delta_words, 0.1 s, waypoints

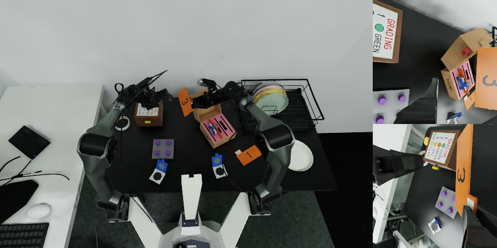R 28 784 564, -67 71 20, 73 60 32, 3. L -114 794 599, 50 77 40, 82 -57 6, 79. Camera 1078, -1 86 51, 100 1 0

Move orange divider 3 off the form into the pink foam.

R right 50 down 15 near 3 tipaway 3 ccw 1 tipright 10 close 3 L left 4 down 2 tipleft 1 open 1
